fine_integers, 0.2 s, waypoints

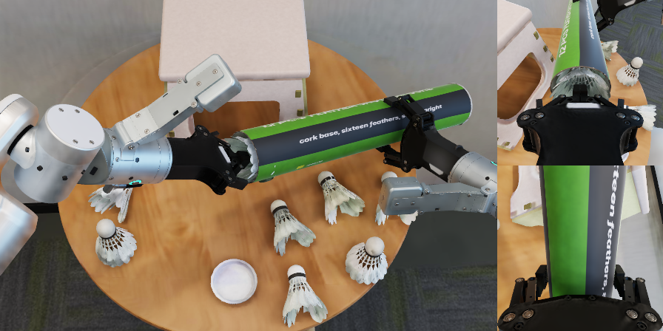R 642 -193 131, 75 56 -36, 48 -8 87, 67. L 539 22 206, 36 -68 -64, -88 -48 0, 0. Camera 157 4 859, 50 1 -87, 1 -100 -1
64240,-19275,13120,14137,18841,15478,6720,53900,2222,20570,21567,-12816,10045,0

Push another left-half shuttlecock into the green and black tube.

64223,-19267,13097,14150,18864,15468,2672,54591,680,20384,21527,-12815,10096,0
